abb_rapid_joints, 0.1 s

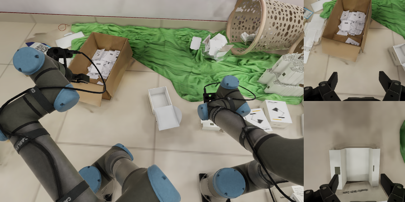R joints -76 -88 -132 -51 89 -73, 403 -338 85, 0 0 -100, 100 -4 0, 88. L joints -46 -55 -111 -85 72 40, 378 362 424, 47 -1 -88, 1 -100 2, 88. Camera -105 25 1048, 53 1 -85, 1 -100 0
T_ROB_R: MoveAbsJ [-75.7,-88.0,-132.1,-51.2,88.7,-73.4], vmax, fine, tool0;
T_ROB_R: g_MoveTo 87.6;
T_ROB_L: MoveAbsJ [-45.8,-54.7,-110.6,-84.8,71.8,39.9], vmax, fine, tool0;
T_ROB_L: g_MoveTo 87.6;

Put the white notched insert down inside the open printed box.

T_ROB_R: MoveAbsJ [-75.7,-88.8,-132.9,-49.7,88.7,-73.4], vmax, fine, tool0;
T_ROB_R: g_MoveTo 47.2;
